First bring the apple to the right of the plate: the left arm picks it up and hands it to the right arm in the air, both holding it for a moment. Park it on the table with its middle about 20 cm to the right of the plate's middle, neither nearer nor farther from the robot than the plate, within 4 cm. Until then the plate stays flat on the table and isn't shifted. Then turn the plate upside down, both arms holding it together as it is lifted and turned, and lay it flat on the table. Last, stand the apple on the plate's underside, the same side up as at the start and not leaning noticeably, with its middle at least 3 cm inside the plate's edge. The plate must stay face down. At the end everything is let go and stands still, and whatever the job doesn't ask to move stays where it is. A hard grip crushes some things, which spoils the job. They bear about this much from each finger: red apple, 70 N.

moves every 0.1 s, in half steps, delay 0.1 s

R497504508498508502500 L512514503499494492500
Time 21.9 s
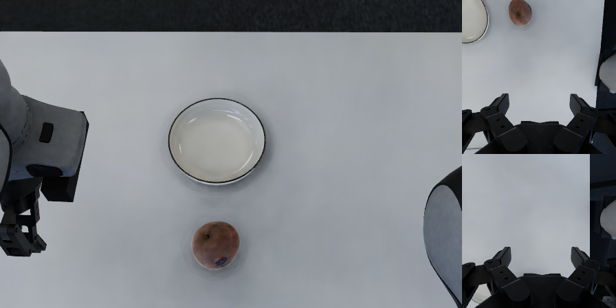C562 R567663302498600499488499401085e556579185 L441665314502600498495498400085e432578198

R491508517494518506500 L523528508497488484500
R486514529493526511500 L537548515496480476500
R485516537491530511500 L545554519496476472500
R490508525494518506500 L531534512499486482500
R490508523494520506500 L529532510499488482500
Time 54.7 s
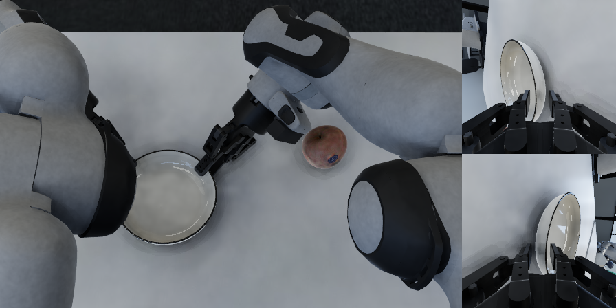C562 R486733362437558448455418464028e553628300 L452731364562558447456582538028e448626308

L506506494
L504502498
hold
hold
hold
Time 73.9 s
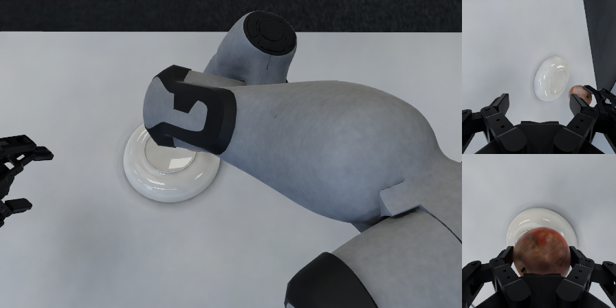C562 R480715372469594515571533439076e533593272 L425700342549575545545434560085e414573236

R466508502
R478516508
R462518505
R462512501
R484512503
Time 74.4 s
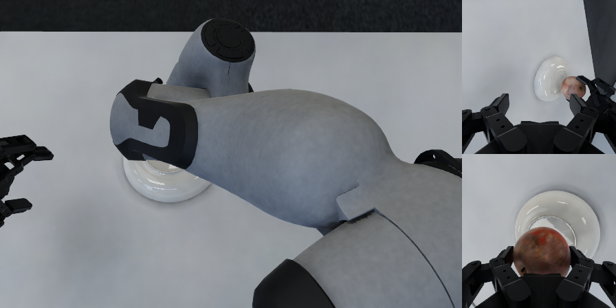C562 R469718372469594514572533439076e528598274 L425700342549575545545434560085e414573236

R500512504
R502514504
R496512502
R496510502
R498510504
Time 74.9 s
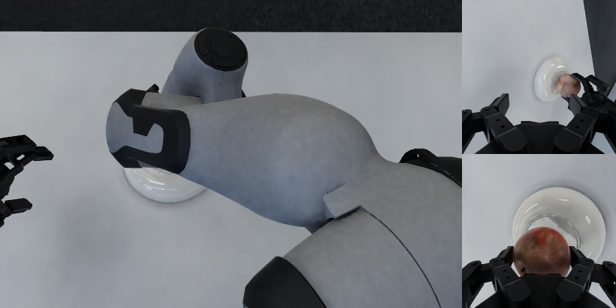C562 R468722372469594514572533438076e527600275 L425700342549575545545434560085e414573236

R498510504
R496504504
R498504502
hold
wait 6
R498502500500500500514
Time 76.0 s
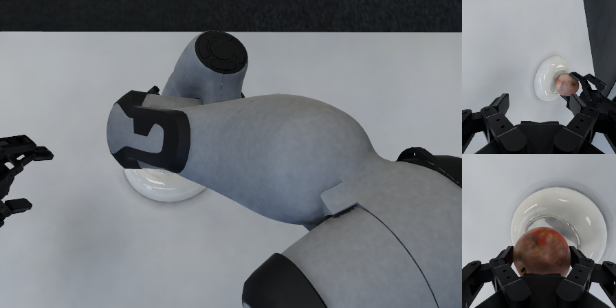C562 R468724372469594514571533438076e527601276 L425700342549575545545434560085e414573236

R500502500500500500509
R500496500500500500509
R502490500500500500505
R506474498
R511464491
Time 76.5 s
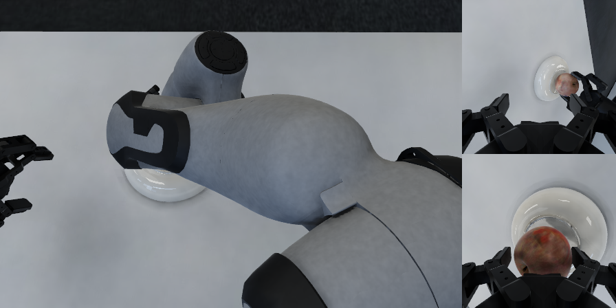C562 R468723372469594515571533438085e527600276 L425700342549575545545434560085e414573236

R515460489
R513462489
R519454485
R525442480
R534428474
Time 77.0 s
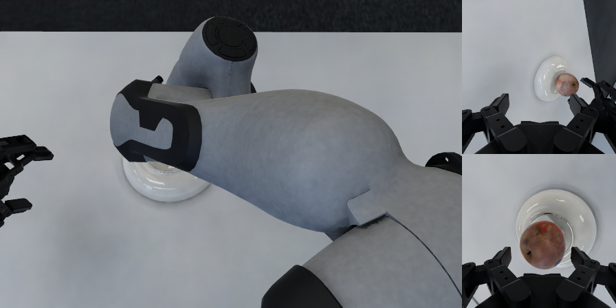C562 R471713370469594515571534439085e530594271 L425700342549575545545434560085e414573236

R538428469
R542432467
R542432465
R525456478
R509486489
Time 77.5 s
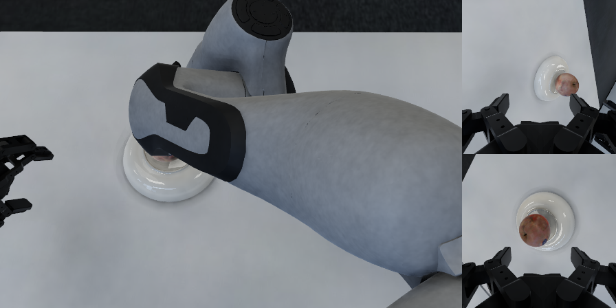C562 R480695364468594515571534439085e538583260 L425700342549575545545434560085e414573236

R500508500
R500504502
R500494500
R502494498
hold
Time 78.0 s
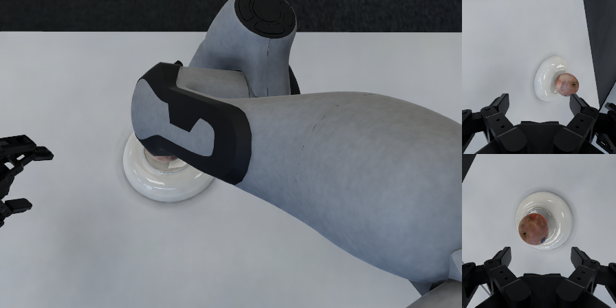C562 R480695363469594515571533438085e539582259 L425700342549575545545434560085e414573236

hold
hold
hold
hold
hold
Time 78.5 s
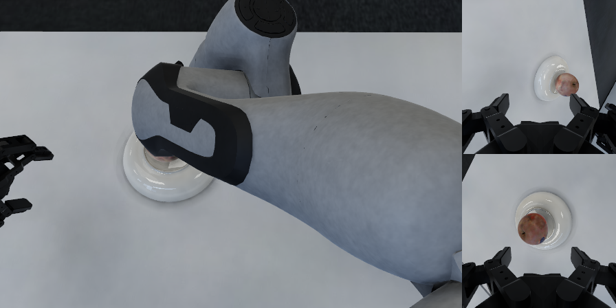C562 R481695363469594514571533438085e539582259 L425700342549575545545434560085e414573236

hold
hold
hold
hold
hold
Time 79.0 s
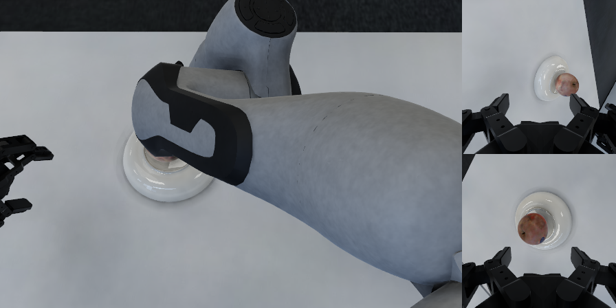C562 R481695363469594514571533438085e539582259 L425700342549575545545434560085e414573236

hold
hold
hold
hold
hold
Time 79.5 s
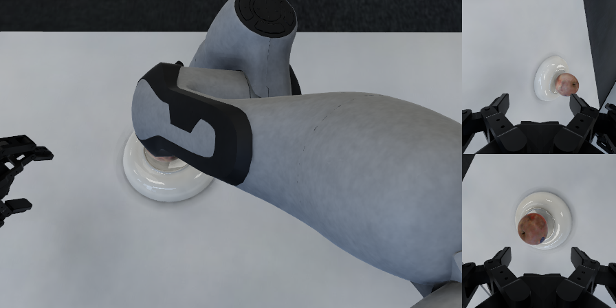C562 R481695363469594514571533438085e539582259 L425700342549575545545434560085e414573236

done
